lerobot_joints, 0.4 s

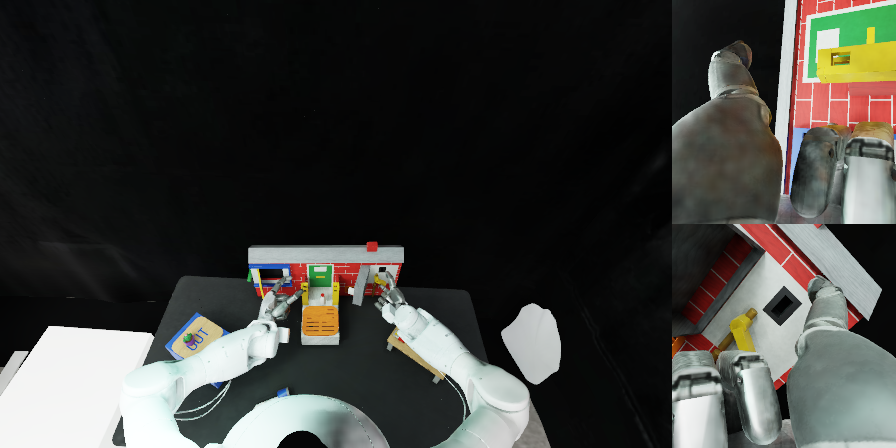R joints 75 -47 -4 75 51 -17 2, 630 -213 164, 79 58 17, -14 -11 98, 90, tips -66 -40 199, -67 -147 199, -26 -72 102, -8 -80 92, 10 -88 83. L joints 64 -39 0 80 0 -35 29, 578 82 184, 53 -84 13, 76 41 -50, 99, tips -59 43 194, -62 159 193, -23 77 100, -6 82 91, 13 89 80. Camera -47 -36 1183, 68 -1 -73, 2 -100 3
{"right_j1.pos": 75.4, "right_j2.pos": -47.5, "right_j3.pos": -4.3, "right_j4.pos": 75.2, "right_j5.pos": 51.3, "right_j6.pos": -16.8, "right_j7.pos": 2.3, "right_grip.pos": 95, "right_thumb_x.pos": -66.1, "right_thumb_y.pos": -39.8, "right_thumb_z.pos": 199.1, "right_index_x.pos": -66.6, "right_index_y.pos": -147.4, "right_index_z.pos": 199.4, "right_middle_x.pos": -26.1, "right_middle_y.pos": -71.9, "right_middle_z.pos": 102.3, "right_ring_x.pos": -8.2, "right_ring_y.pos": -79.8, "right_ring_z.pos": 91.7, "right_little_x.pos": 9.7, "right_little_y.pos": -87.6, "right_little_z.pos": 83.0, "left_j1.pos": 63.6, "left_j2.pos": -38.7, "left_j3.pos": -0.2, "left_j4.pos": 80.4, "left_j5.pos": -0.1, "left_j6.pos": -35.1, "left_j7.pos": 29.1, "left_grip.pos": 100, "left_thumb_x.pos": -59.1, "left_thumb_y.pos": 43.4, "left_thumb_z.pos": 194.1, "left_index_x.pos": -62.0, "left_index_y.pos": 159.3, "left_index_z.pos": 192.7, "left_middle_x.pos": -23.0, "left_middle_y.pos": 77.1, "left_middle_z.pos": 99.9, "left_ring_x.pos": -5.7, "left_ring_y.pos": 82.4, "left_ring_z.pos": 90.5, "left_little_x.pos": 13.3, "left_little_y.pos": 88.8, "left_little_z.pos": 80.0}

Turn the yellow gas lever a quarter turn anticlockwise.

{"right_j1.pos": 77.1, "right_j2.pos": -50.4, "right_j3.pos": -4.2, "right_j4.pos": 76.7, "right_j5.pos": 51.0, "right_j6.pos": -17.2, "right_j7.pos": 0.2, "right_grip.pos": 97, "right_thumb_x.pos": -65.8, "right_thumb_y.pos": -40.4, "right_thumb_z.pos": 199.3, "right_index_x.pos": -66.3, "right_index_y.pos": -146.7, "right_index_z.pos": 199.5, "right_middle_x.pos": -26.1, "right_middle_y.pos": -71.9, "right_middle_z.pos": 102.3, "right_ring_x.pos": -8.2, "right_ring_y.pos": -79.8, "right_ring_z.pos": 91.7, "right_little_x.pos": 9.7, "right_little_y.pos": -87.6, "right_little_z.pos": 83.0, "left_j1.pos": 63.6, "left_j2.pos": -38.7, "left_j3.pos": -0.2, "left_j4.pos": 80.4, "left_j5.pos": -0.1, "left_j6.pos": -35.1, "left_j7.pos": 29.1, "left_grip.pos": 100, "left_thumb_x.pos": -59.0, "left_thumb_y.pos": 43.4, "left_thumb_z.pos": 194.1, "left_index_x.pos": -62.0, "left_index_y.pos": 159.3, "left_index_z.pos": 192.7, "left_middle_x.pos": -23.0, "left_middle_y.pos": 77.1, "left_middle_z.pos": 99.9, "left_ring_x.pos": -5.7, "left_ring_y.pos": 82.4, "left_ring_z.pos": 90.5, "left_little_x.pos": 13.3, "left_little_y.pos": 88.8, "left_little_z.pos": 80.0}
